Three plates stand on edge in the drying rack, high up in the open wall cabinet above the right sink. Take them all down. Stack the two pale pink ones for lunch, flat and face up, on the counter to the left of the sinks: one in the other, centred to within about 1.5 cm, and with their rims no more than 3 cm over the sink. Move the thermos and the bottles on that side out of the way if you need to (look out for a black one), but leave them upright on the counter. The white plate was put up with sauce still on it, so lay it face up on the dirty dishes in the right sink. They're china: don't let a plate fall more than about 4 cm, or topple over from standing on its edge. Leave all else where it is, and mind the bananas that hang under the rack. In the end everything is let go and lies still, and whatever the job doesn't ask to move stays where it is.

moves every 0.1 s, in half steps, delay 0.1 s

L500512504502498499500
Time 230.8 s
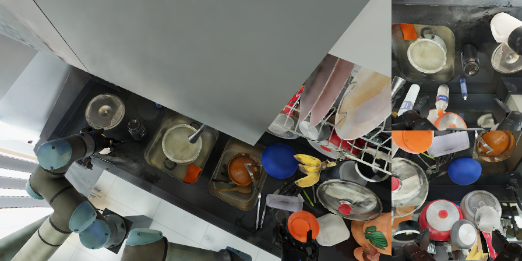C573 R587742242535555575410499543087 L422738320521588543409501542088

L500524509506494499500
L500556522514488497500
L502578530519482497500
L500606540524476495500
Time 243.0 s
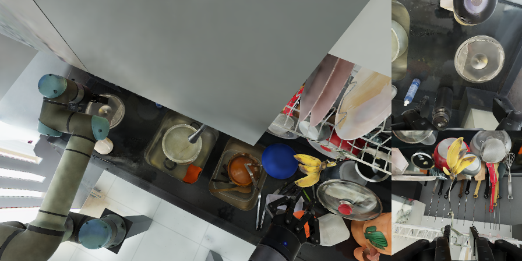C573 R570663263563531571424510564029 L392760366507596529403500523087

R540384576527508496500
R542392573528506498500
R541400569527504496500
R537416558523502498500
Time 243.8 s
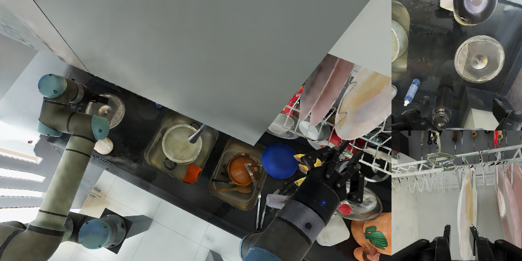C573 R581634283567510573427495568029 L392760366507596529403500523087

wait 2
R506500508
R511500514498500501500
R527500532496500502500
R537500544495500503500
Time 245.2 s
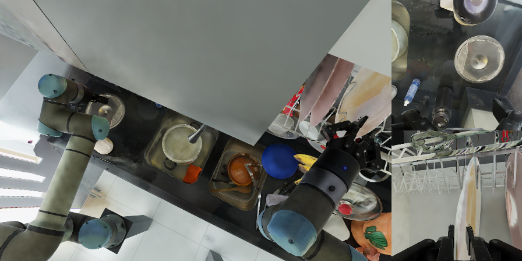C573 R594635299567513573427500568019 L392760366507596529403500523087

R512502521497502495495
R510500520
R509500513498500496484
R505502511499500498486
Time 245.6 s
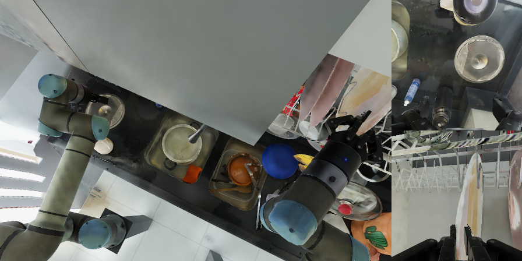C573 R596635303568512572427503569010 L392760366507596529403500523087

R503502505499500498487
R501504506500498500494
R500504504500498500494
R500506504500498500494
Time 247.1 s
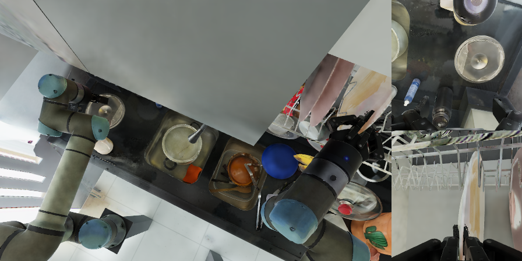C573 R596635303568511572427503569006 L392760366507596529403500523087

R501496497514500493494
R501492497519500493494
R502482495524500490494
R501476493526500489494
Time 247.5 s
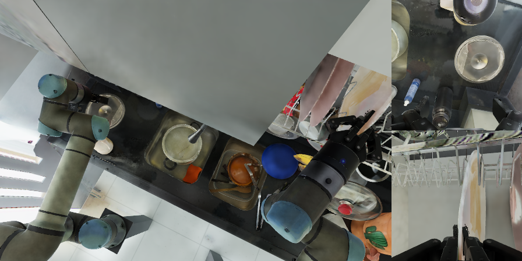C573 R597634302569500573427499569006 L392760366507596529403500523087

R501474488529500486494
R500474487531500485494
R497472479532500484494
R493474477533498486494
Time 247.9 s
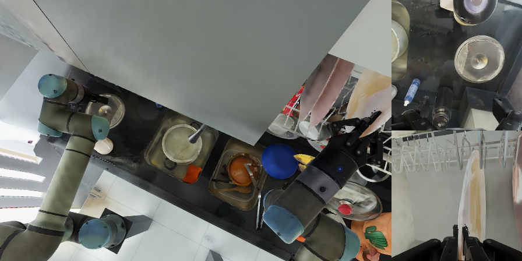C573 R596629300568479571427492568006 L392760366507596529403500523087

R488478466533498486494
R484482459533498486494
R476488447532500484494
R473490440532500484494
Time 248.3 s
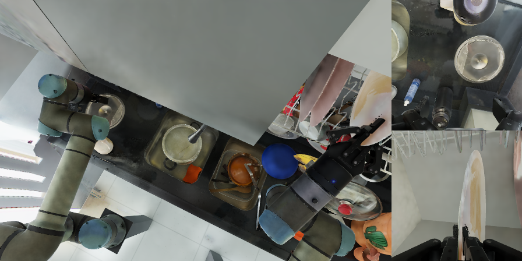C573 R594625293564459565425485565006 L392760366507596529403500523087

R468498431531500487494
R468502425531500487494
R463510416531500490494
R460516413531500491494
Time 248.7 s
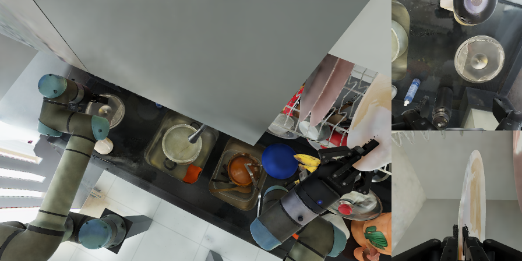C573 R588626280560441555423479561006 L392760366507596529403500523087

R455528413532498498494
R451536417534494501494
R448552425535486512494
R444562432533482517494
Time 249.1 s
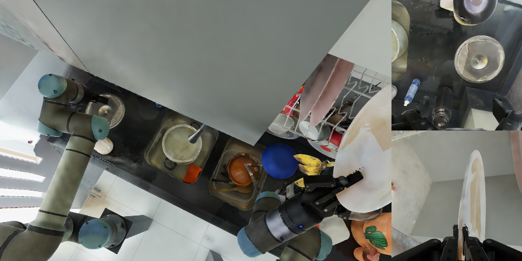C573 R578634263559431542422463550006 L392760366507596529403500523087

R445578442530476525494
R445586447528476526494
R445598456526472530494
R446602462524472531494
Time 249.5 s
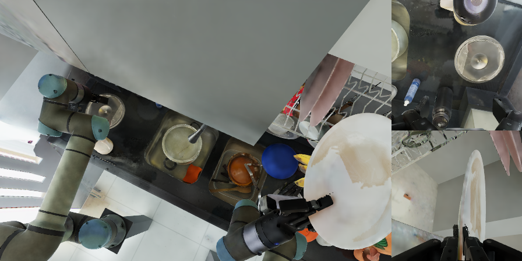C573 R568651254564435541424442529006 L392760366507596529403500523087

R448610472519472535494
R449614478515472535494
R452622488510474535494
R453624494508474534494
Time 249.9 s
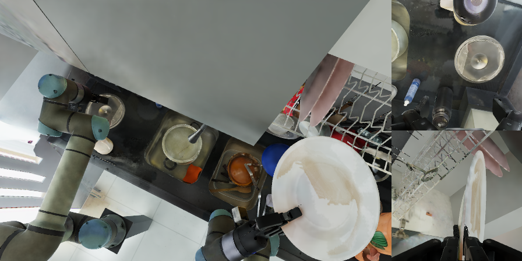C573 R559673250570447547436424510006 L392760366507596529403500523087

R455630509502476537494
R455632517495476536494
R455636531490478534494
R454636538487480533494
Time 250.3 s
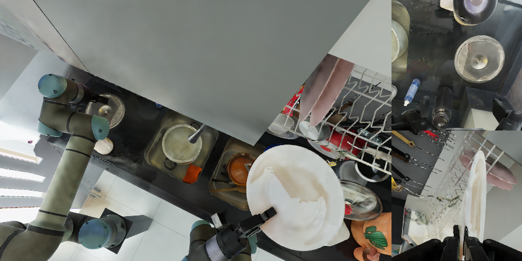C573 R550697254573465559453412505006 L392760366507596529403500523087

R453638550485482532494
R452638552482482531494
R453640554479486530494
R453640554479488530494
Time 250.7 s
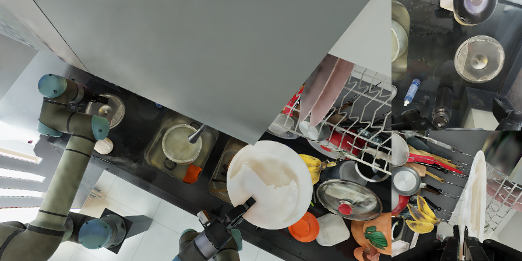C573 R543720262571484568469405510006 L392760366507596529403500523087

R457642554482492531494
R461642552482494531494
R472646547483500533494
R479650544484504535494
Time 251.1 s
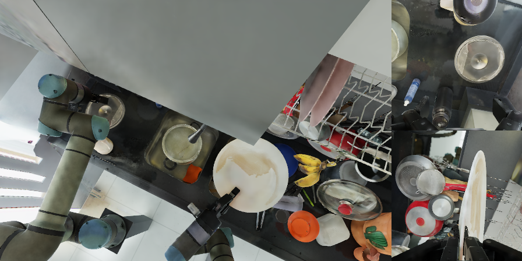C573 R535746272569507572488403521006 L392760366507596529403500523087

R491650540486510536494
R494648538488514535494
R501646535488518535494
R504646531488522535494
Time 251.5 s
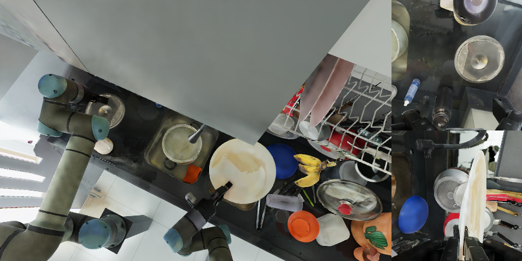C573 R534777280571532563515406530006 L392760366507596529403500523087

R507642528490524534494
R507640528492526533494
R508632525492526533494
R509628522491528531494
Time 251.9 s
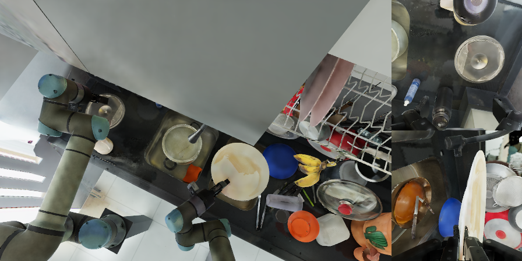C573 R535800284571548550537413531006 L392760366507596529403500523087

R507616519492528529495
R506610517493528526494
R504590513494524521494
R505578511495522518494
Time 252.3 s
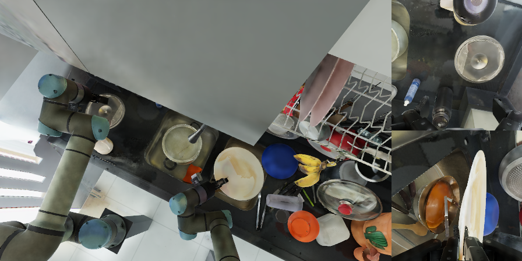C573 R536821287569563535556422528006 L392760366507596529403500523087

R504542507498512510495
R504518503500506504494
hold
hold
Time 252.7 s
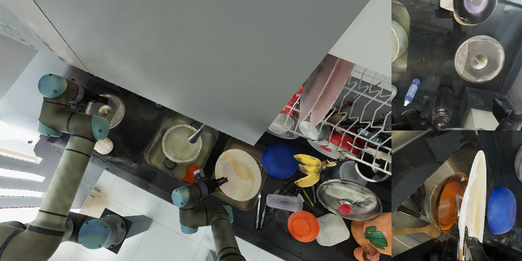C573 R536826288568566531561425525006 L392760366507596529403500523087

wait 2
R500504500
R500506500
R500516500497500499494
R501522502
R499530503496498500494
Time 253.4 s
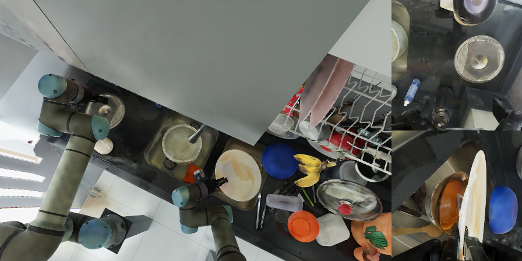C573 R537829288569566530561425526006 L392760366507596529403500523087

R497532504
R497536504496498502494
R499536503
R499532503496498502495
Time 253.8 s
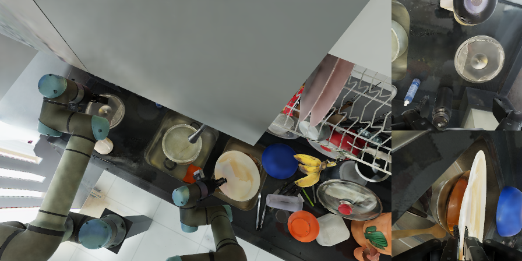C573 R536835288568567529561426528006 L392760366507596529403500523087

R499528503
R499520503
R499514503
R499506503500500500519
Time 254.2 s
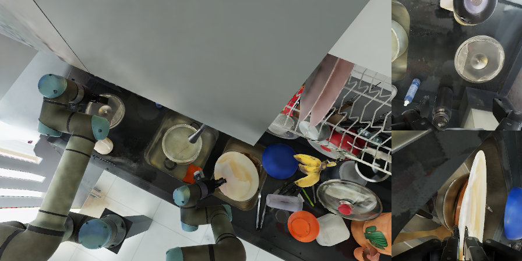C573 R536839288568568529561426529006 L392760366507596529403500523087

R499504503500500500519
R499500503500500500518
R499500503500500500508
hold
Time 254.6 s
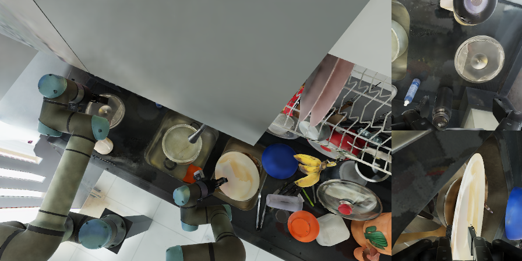C573 R536839288568568529561426529024 L392760366507596529403500523087

hold
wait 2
R497500499
R494500496
R487498495
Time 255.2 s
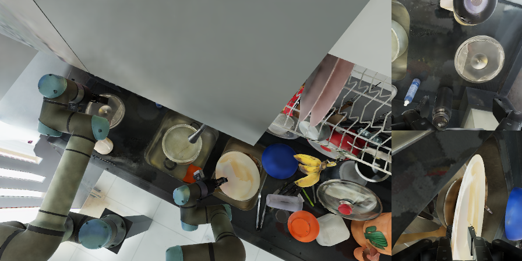C573 R536840288568568529561426529024 L392760366507596529403500523087

R482496491
R477494489
R474494488
R471494487
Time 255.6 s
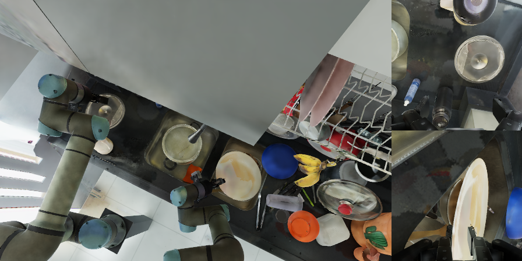C573 R531839287568568529561426529024 L392760366507596529403500523087

R471492487
R468490485
R465488484
R461484484
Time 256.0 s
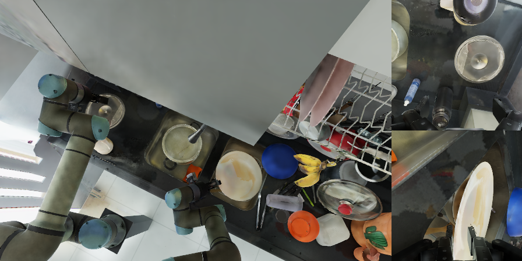C573 R526837284568568529561426529024 L392760366507596529403500523087

R462482485
R471484490
R480490492
R491494495
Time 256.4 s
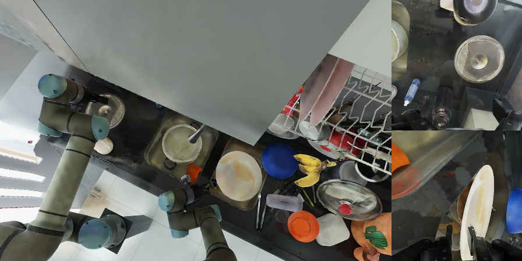C573 R520835282568568529561426529024 L392760366507596529403500523087

R497496499
hold
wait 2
R495482498
R489464496
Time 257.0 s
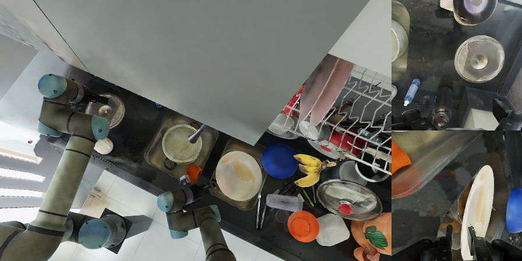C573 R520833281568568529561426529024 L392760366507596529403500523087

R492434497508500503500
R503418501514500506500
R513398505523500511500
R520388508529502513500
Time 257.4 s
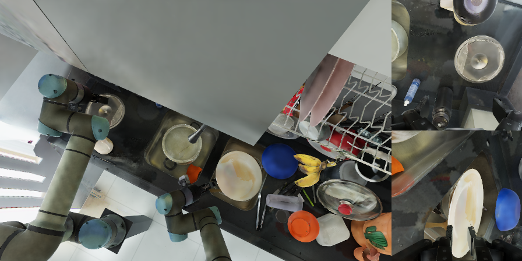C573 R520817282565567536564427521024 L392760366507596529403500523087

R525376510534502515500
R529372508537500516500
R533366508539498516500
R534362510541498516500
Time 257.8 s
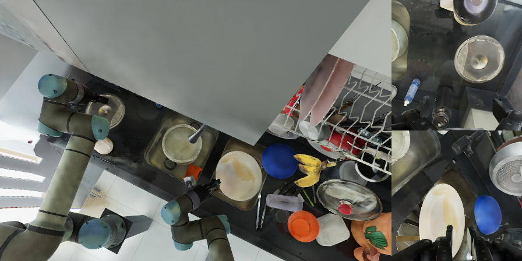C573 R525796284559564550571430506024 L392760366507596529403500523087

R535356512543498515500
R536354509543498515500
R537350508544498516500
R537348508545496516500
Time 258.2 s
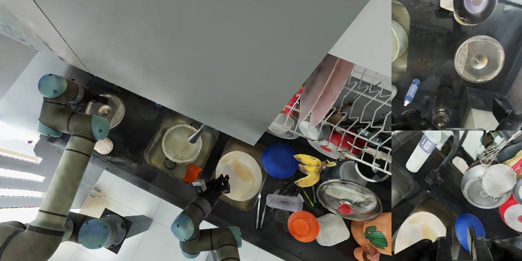C573 R532769286553553566577438488024 L392760366507596529403500523087

R537344508546496513500
R537344507546494511500
R538342506546494511500
R538342504546492511500
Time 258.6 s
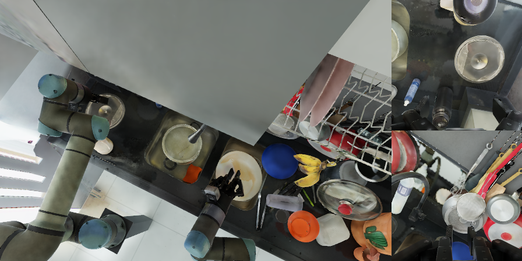C573 R539736287546532583583452473024 L392760366507596529403500523087

R538342501545494509500
R538340499544492508500
R538340499543492506500
R537342498543490506500
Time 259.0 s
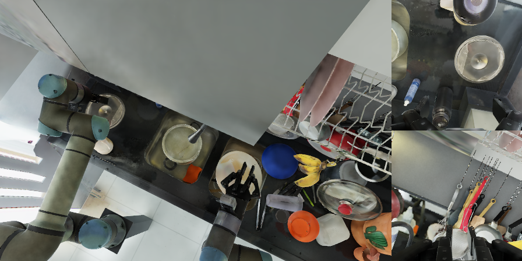C573 R546706287540509591587465465024 L392760366507596529403500523087

R538346497541490507500
R539348494540490505500
R538352495537490502500
R538356495536488500500
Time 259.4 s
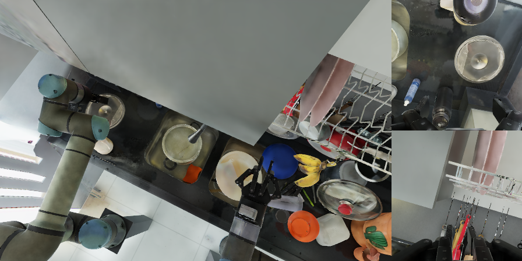C573 R553681286535489593590475463024 L392760366507596529403500523087

R538366501532488502500
R541374502530486501500
R540390509525486501500
R543402515521486501500
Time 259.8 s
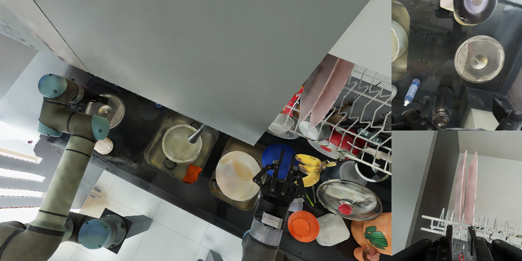C573 R561655287526470592593483468024 L392760366507596529403500523087

R542430526514488502500
R543452533510490502500
R527480523503494501500
R512494510
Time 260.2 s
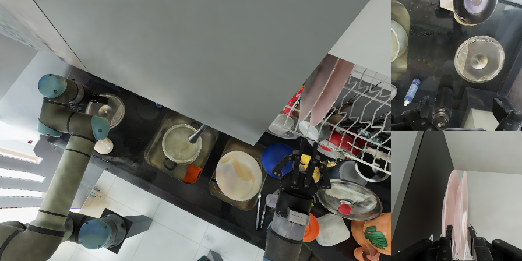C573 R567647291521465591595486472024 L392760366507596529403500523087

hold
hold
hold
R502498508500498500494
R503496514500496500494
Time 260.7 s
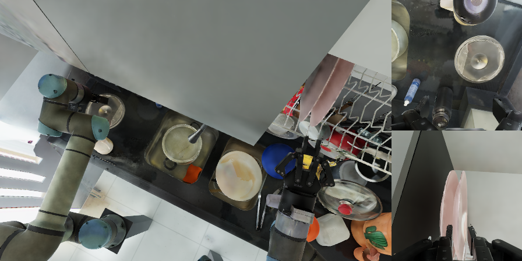C573 R567647292521465591595485472024 L392760366507596529403500523087

R506488530499490498494
R507484541497486499500
R509482549497486499500
R509486549498490501500
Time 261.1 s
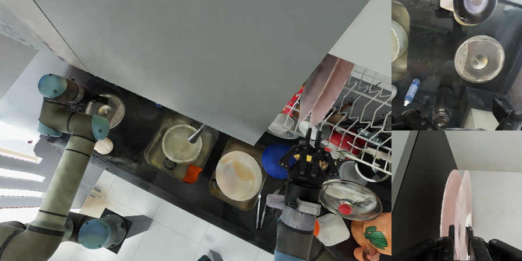C573 R568644298514466593597484479018 L392760366507596529403500523087

R507486546498492501500
R505486542499494503500
R508488530503496510500
R512492521508496516500
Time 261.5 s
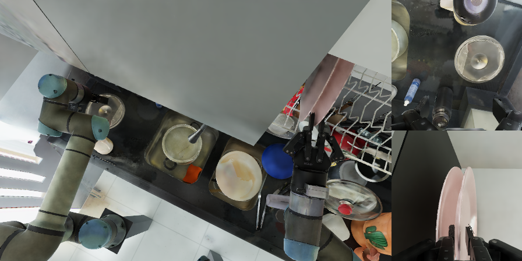C573 R570642306511466593598486483018 L392760366507596529403500523087

R520494508511498523494
R521494506513500527494
R521494506511500528495
R520494508510498524500
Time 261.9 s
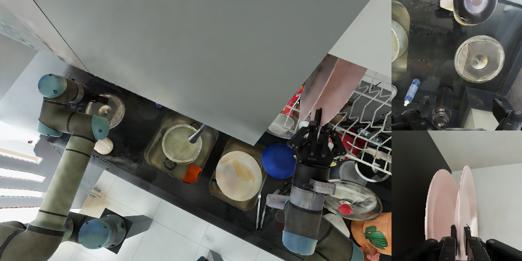C573 R574640307517461591599505484012 L392760366507596529403500523087

R519492511510498520500
R519490515509498518500
R515492517507498514500
R512492516506498513500
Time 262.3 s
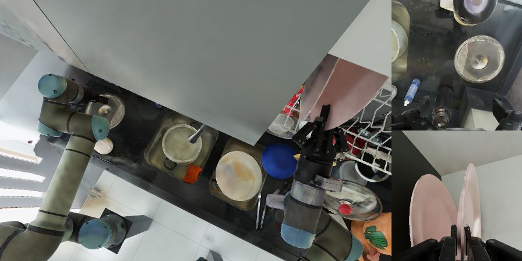C573 R577639309520459589598516485012 L392760366507596529403500523087

R508496512504498509488
R505496506503498505487
R504498503501498502488
R503498501500500500494
